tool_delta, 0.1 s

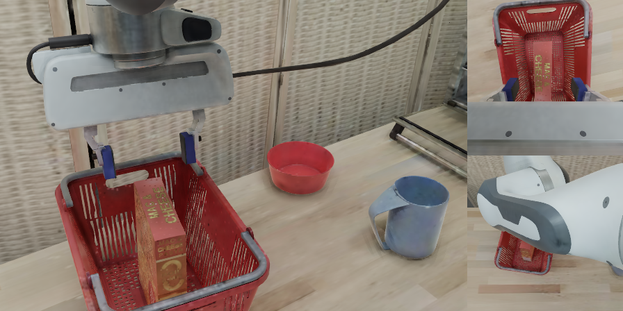R -92 327 527, 7 98 -18, -94 0 -34, 78. Camera 558, 0 52 85, 100 -1 0

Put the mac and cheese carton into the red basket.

done
